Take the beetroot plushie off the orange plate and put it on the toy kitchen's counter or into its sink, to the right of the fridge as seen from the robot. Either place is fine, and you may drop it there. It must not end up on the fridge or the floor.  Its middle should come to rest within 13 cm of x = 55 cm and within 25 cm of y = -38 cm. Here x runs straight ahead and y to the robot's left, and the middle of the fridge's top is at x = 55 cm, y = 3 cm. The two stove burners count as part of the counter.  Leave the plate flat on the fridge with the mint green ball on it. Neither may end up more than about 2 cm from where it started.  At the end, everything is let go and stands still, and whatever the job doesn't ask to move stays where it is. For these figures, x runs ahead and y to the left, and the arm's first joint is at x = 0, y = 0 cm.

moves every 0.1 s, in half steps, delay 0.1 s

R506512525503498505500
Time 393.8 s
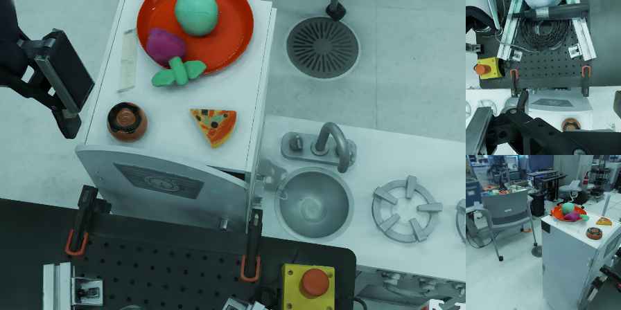C567 R454626306512596473403518519088e455558206

R515524550507496508500
R522538573507496511500
R526546584506494512500
R529548589506494512500
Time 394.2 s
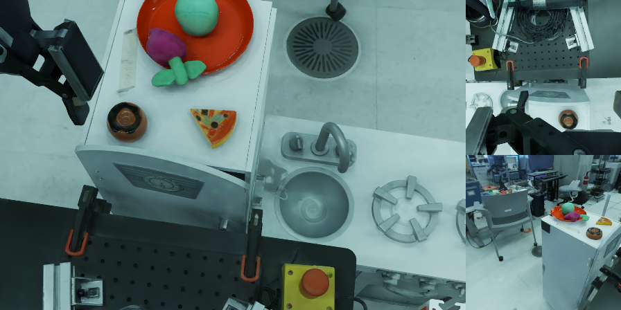C567 R455629312510597477403514519088e456557209

R530548592504494511500
R531546593504494511500
R530542592505494509500
R530540595507494511500
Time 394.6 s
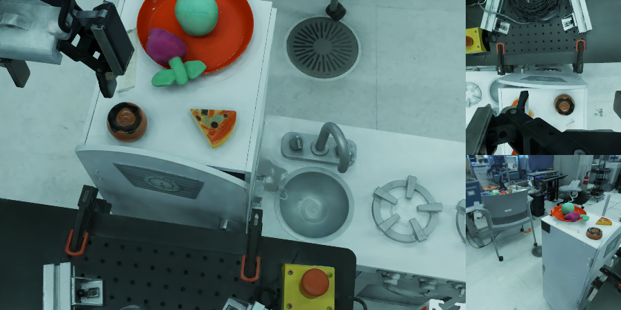C567 R459637324505598480402509517088e457554218

R529540596507494511500
R529540596507494511500
R529544596506494512500
R529546596506494512500
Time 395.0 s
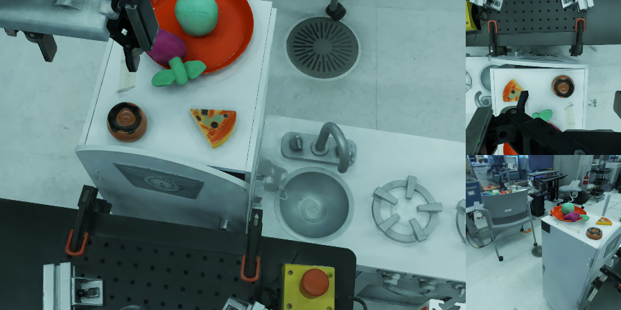C567 R463645337501599485401503515088e460553230

R527548595506494512500
R524550595506494512500
R523552594507494513500
R521552593507494513500
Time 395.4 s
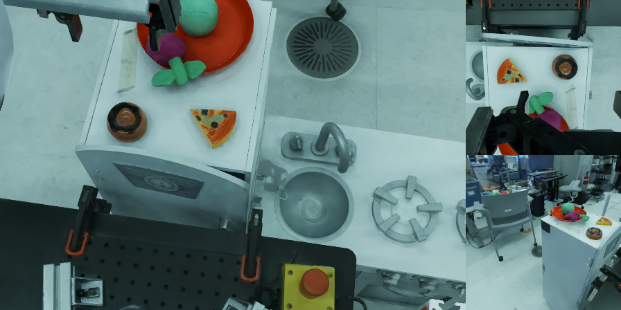C567 R467652347498599488401500513088e462553239

R522554591507494513500
R522558591507494513500
R521558590507494513500
R520558584507494513500
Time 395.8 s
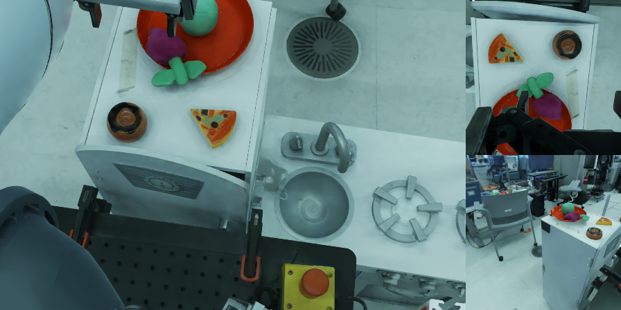C567 R470662360493599492401494511088e465555252

R518552575507494513500
R516542564507496513500
R512530553507496511500
R511522544507496511500
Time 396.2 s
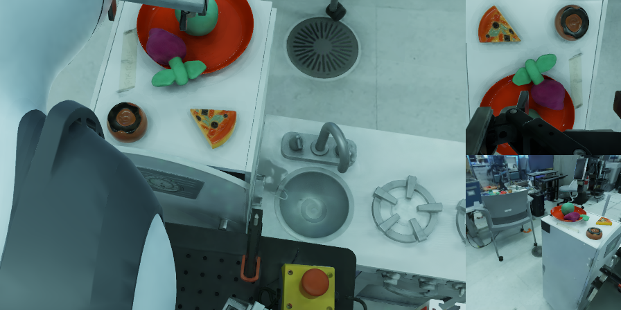C567 R471670367488599494401489509088e467557260

R509518540507496511500
R508514535507496508500
R510514533507496508500
R509512530507496508500
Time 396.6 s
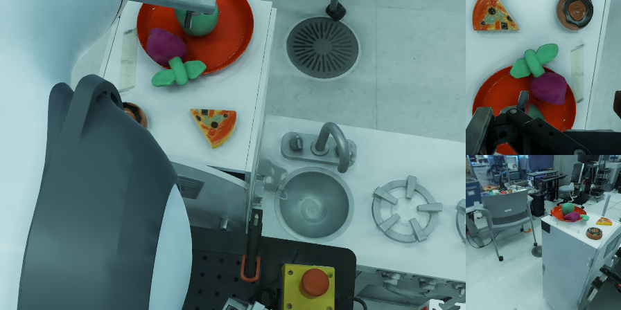C567 R472673370485599495401486508088e468559264

R508512529508496509500
R508512529510494513500
R507510526509494512500
R508506522508496509500
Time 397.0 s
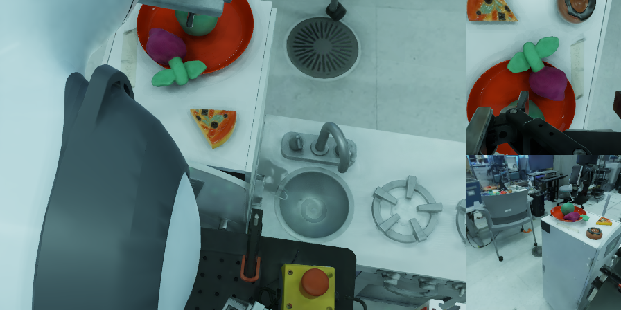C567 R472675372482598498402482506088e469559265

R506502518506498505500
R503498515505498504500
R502496514
R502496514
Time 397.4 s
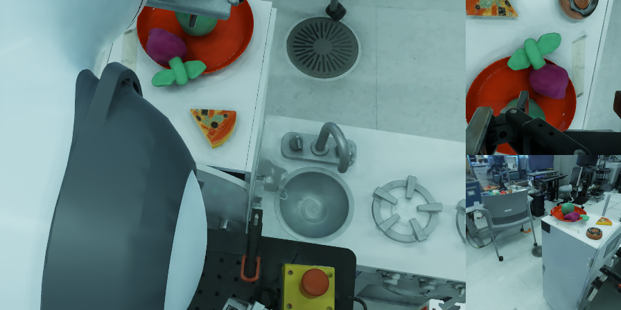C567 R473676373480598499402480505088e469560266

R503496512
R503498510
R502500507
hold
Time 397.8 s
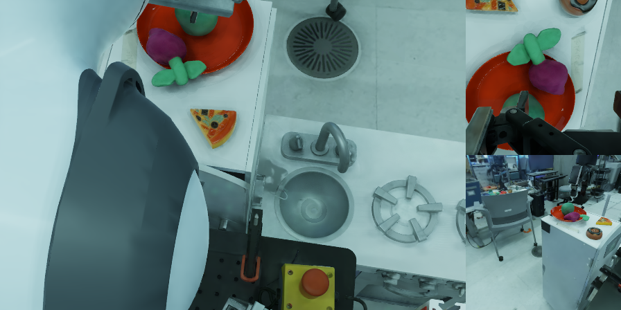C567 R473675374479598500402479504088e470560266

hold
hold
hold
hold
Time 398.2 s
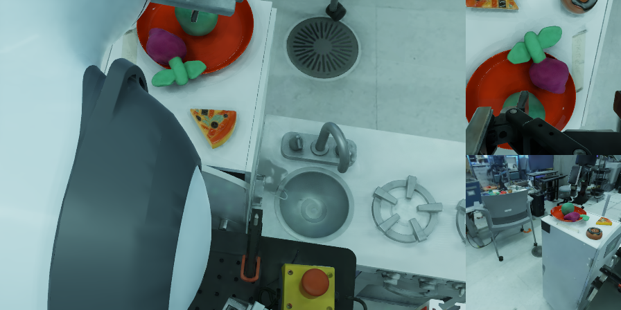C567 R473676375479598500402479504088e470560267

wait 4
R500514500
R500528503
R499550504
R499566507
R498578506
R499582504
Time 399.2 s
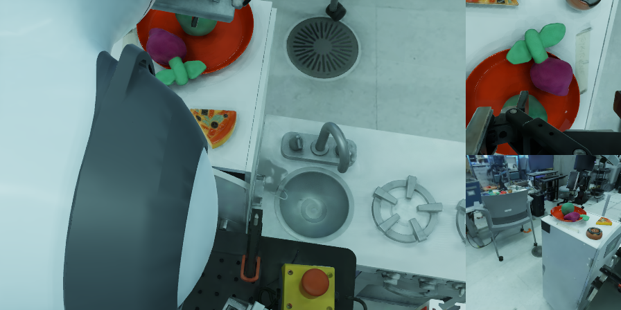C567 R473682376479598500402479504088e471562270

R499572502
R498562499
R498548496
R499538494
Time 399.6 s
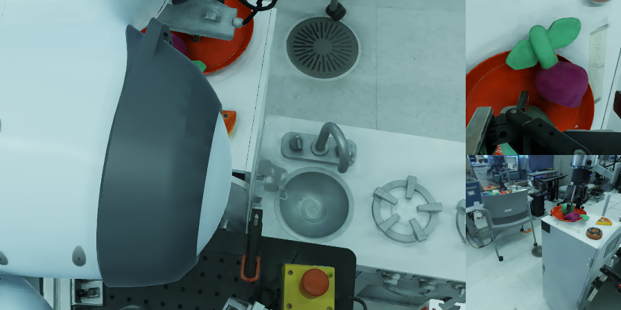C567 R473692377478598500402478504088e472565276

R499528494
R498522493
R498518493
R499516492
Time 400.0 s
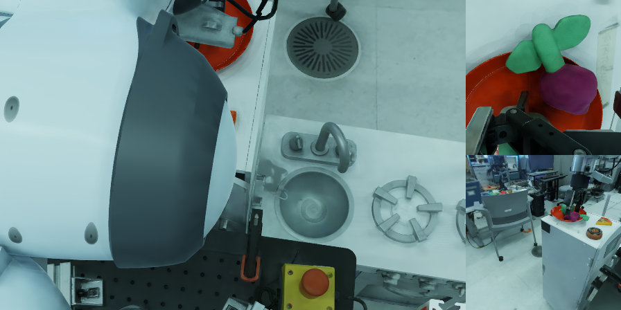C567 R473697377478598500402478504088e472567279

R499512492
R499512492
R499508492
R499508492
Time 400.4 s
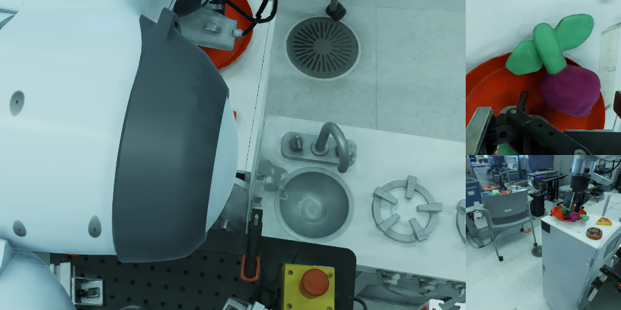C567 R473698378478598500402478504088e473567279

R499506492501498498460
R499506492501498498460
R497504490501500498460
R497504490501500498460
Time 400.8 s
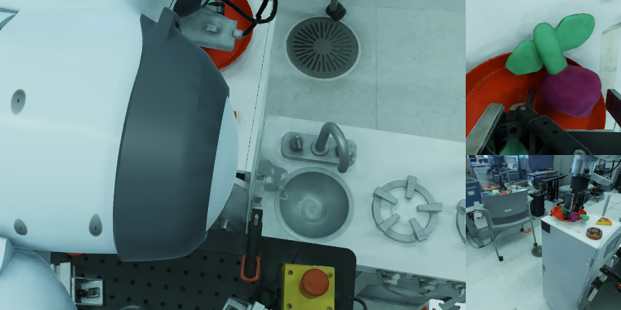C567 R473698378479598500402479504066e473567279

R499504492500500500460
R499500492500500500460
R499500492500500500460
R499500492500500500460
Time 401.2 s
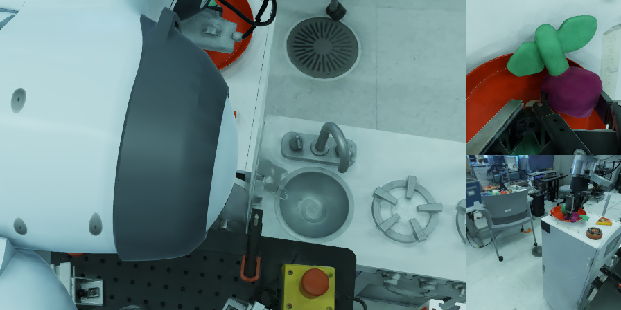C567 R473699377479598501402479504051e473567279

R499500492500500500460
R498500493
R499500494
hold
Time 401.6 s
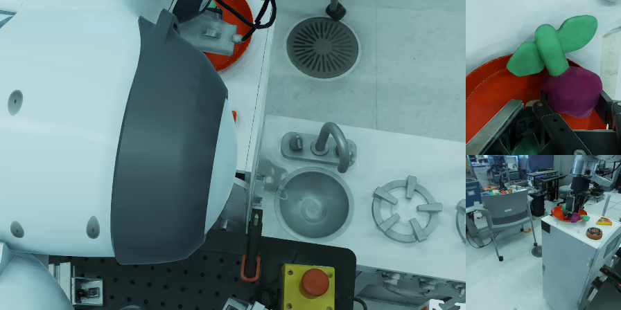C567 R473699377479598501402479504051e472567279

hold
R502482501
R502464501
R515434497498500496490
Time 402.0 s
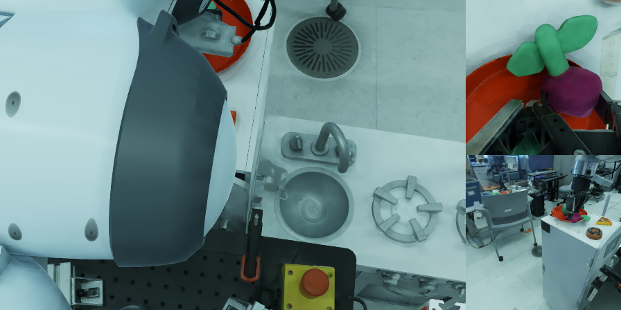C567 R473698376479598501402479504051e472566278

R530408491498500493490
R557408479497500490490
R579420470497500488490
R587440464495500486490
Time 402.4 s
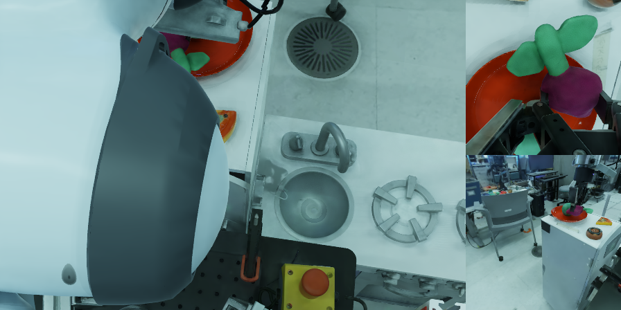C567 R478687375481598502402481503051e472563272

R593460459495500486490
R596470456495498486490
R592476458495498486490
R593478456495498486490
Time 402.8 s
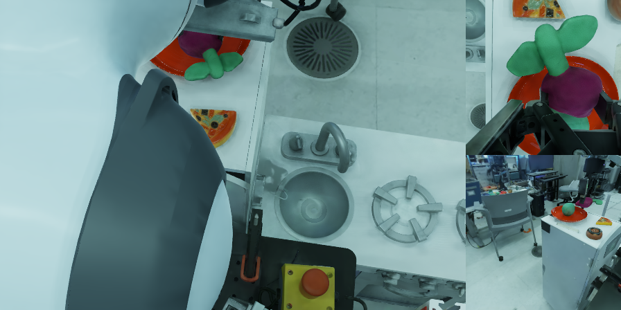C567 R489683370485599501401485504051e472561267

R594478454497498488490
R592478458497498488490
R596478456497498488490
R592480458497498488490
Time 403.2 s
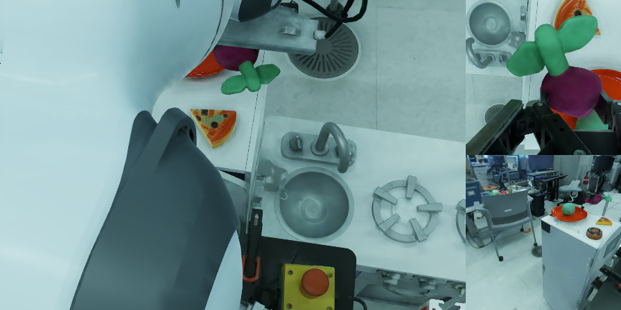C567 R502682364490599501401490504051e474559264

R584482461497498488490
R566484471496498489490
R557484476497498490490
R550484481497498490490
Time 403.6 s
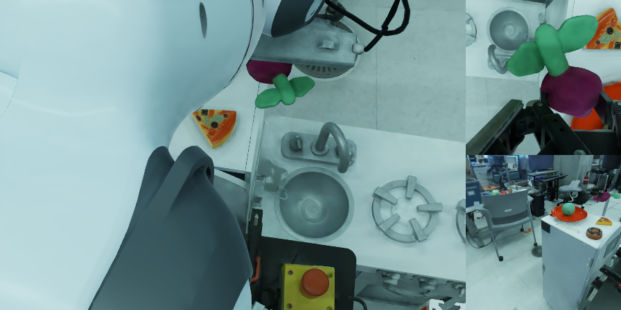C567 R512680359493600501400493504051e475558261

R548486484497498490490
R545486485497498490490
R540486488499498492490
R537488488499498492490
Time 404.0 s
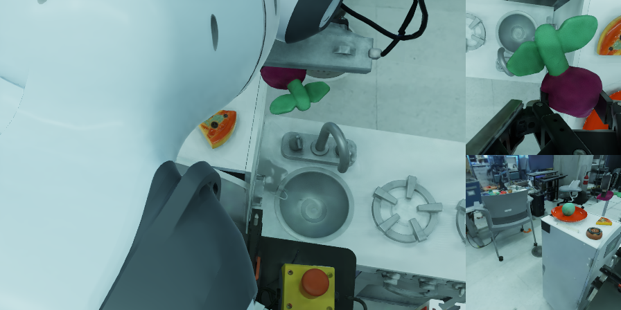C567 R517680356495600500400495504051e475558260

R537488491499498492490
R537488491499500492490
R536488493499500492490
R531488496499498492490
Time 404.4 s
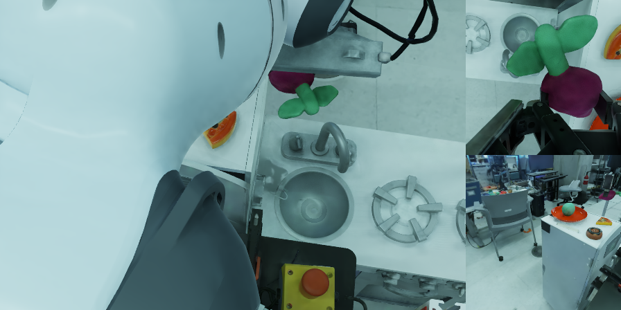C567 R519680355496600500400496504051e475558260

R527488498501498493490
R523488500501498493490
R522488502501498493490
R520488500499500494490
R520488500499500494490
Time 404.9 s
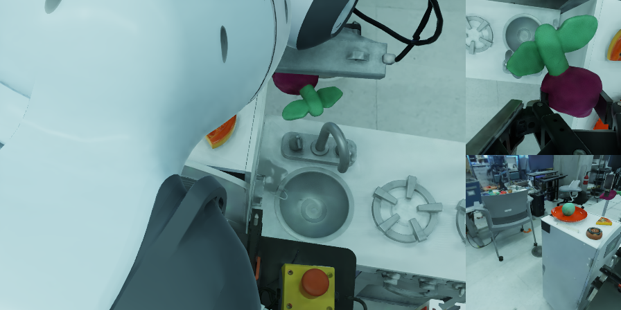C567 R520680355497600500400497504051e475558259

R517490501
R513492503
R508496503
R503498505
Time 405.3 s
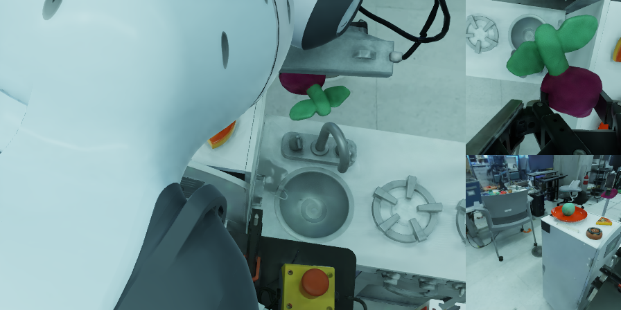C567 R522678354499600500400499503051e475558259

R501500506
R501500506
R500502503
hold
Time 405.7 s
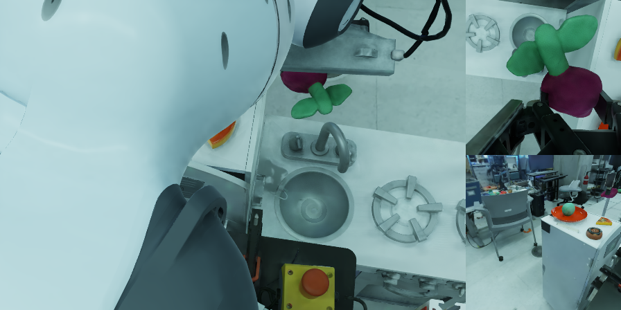C567 R523678354499600500400499503051e475558259

R499504502
R499504502
R499504502
hold
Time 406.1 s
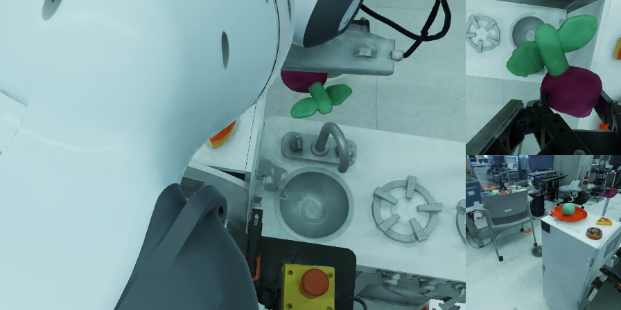C567 R523678354499600500400499504051e475558259

hold
hold
hold
hold
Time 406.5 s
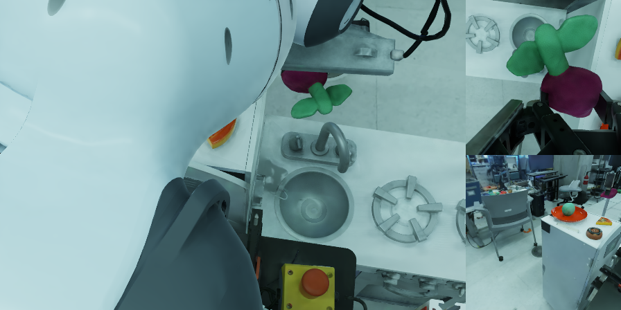C567 R523678355499600500400499504051e476558259

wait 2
R528502494
R557506489
R578526485
R588546482
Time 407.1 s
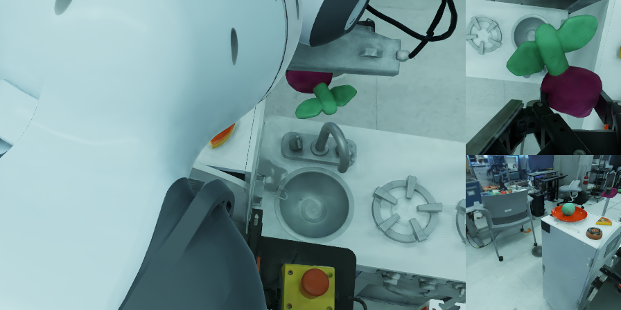C567 R526679354499600499400500505051e477558260

R585560485
R565580495503494500490
R547592501504494501490
R533600506504494501490
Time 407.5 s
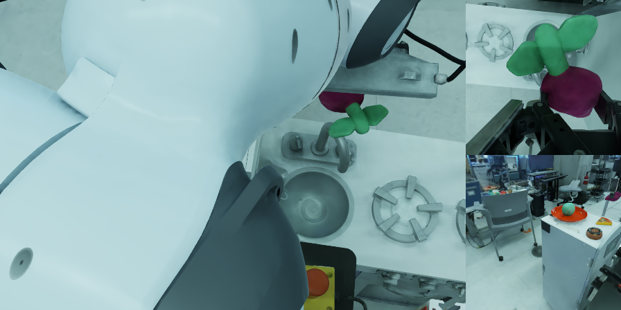C567 R537687350500600497400500506051e481561265

R522572507504494501490
R517572508506496502490
R515574510507496501490
R514584508507496501490
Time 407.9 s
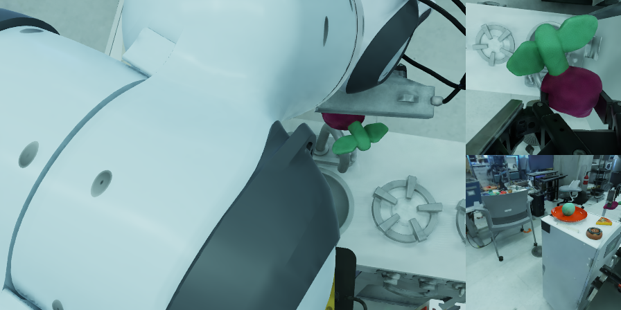C567 R539700350500600496400500505051e485566272

R512568507506496502490
R509574505506498502490
R509578507508498503490
R508588509509498502490
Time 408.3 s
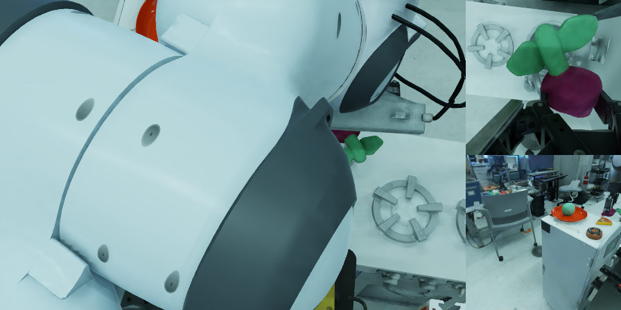C567 R540710350500600496400500505051e488570277

R508568509509496502490
R508574509506496502490
R508578509506498502490
R510588510507498501490
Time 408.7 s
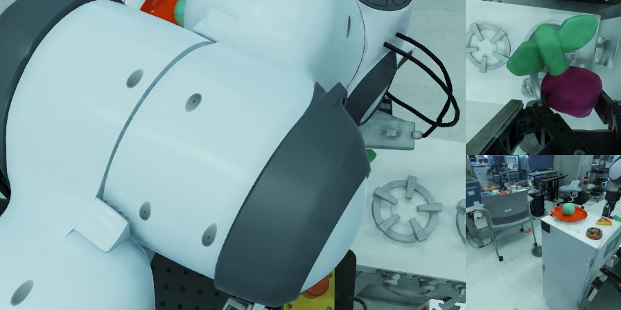C567 R540723350500600496400500505051e492576283

R508568509509498502490
R508574509509498502490
R510578510507498501490
R511558509507498501490
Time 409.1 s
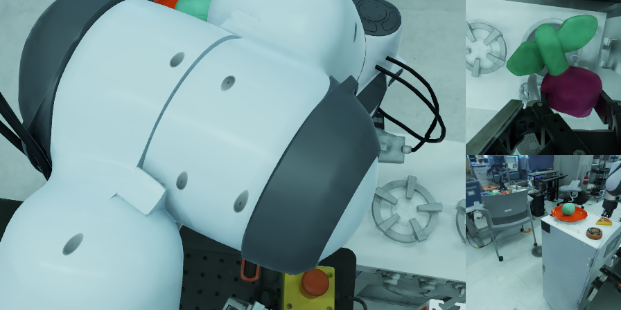C567 R539733350500600496400500505051e494582288

R511552509507498501490
R510542510507498501490
R511530509507498501490
R509522507507498501490
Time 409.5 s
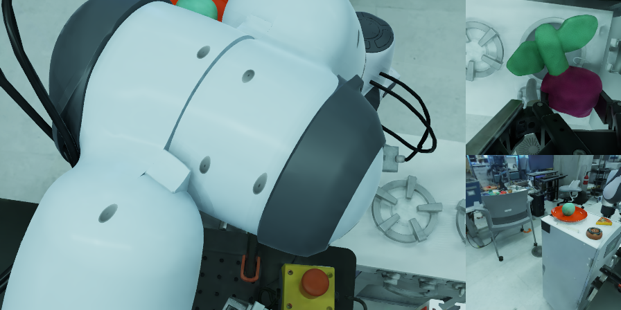C567 R539741350500600496400500504051e496587291

R509512507507498501538
R509506507507498501538
R508502506506498502538
R509500505506498502530
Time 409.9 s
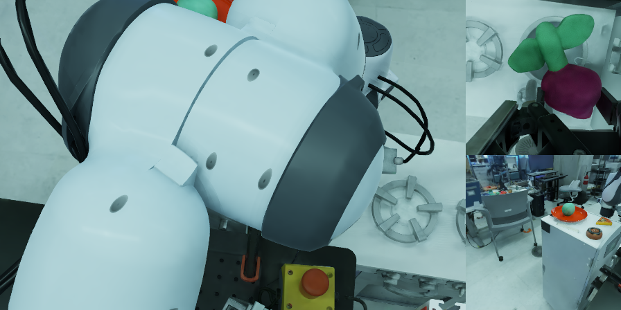C567 R540743351500600496400500504063e497589292

R508500503506498502521
R507500501506498502512
R507500501506498502500
R504500501
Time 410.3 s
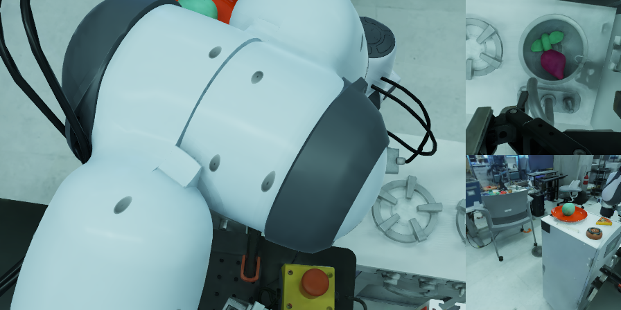C567 R540743351500600498400500504088e498589292

hold
hold
R496500499
R496500499
